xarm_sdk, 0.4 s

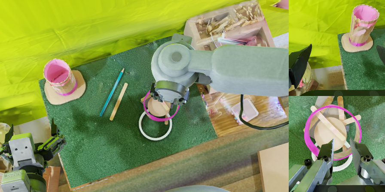R 393 -120 63, 1 -1 -100, -54 -84 0, 24. L 429 212 158, 83 -11 -55, -14 -99 -1, 92. Camera 171 21 1087, 24 -8 -97, -33 -95 0
right.set_servo_cartesian([393.4, -120.0, 63.2, 179.8, -0.5, -32.8])
right.set_gripper_position(219)
left.set_servo_cartesian([428.9, 211.5, 157.8, -179.1, -57.0, -8.9])
left.set_gripper_position(850)

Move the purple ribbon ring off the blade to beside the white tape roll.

right.set_servo_cartesian([377.4, -146.1, 53.5, 179.7, -0.1, -30.7])
right.set_gripper_position(224)
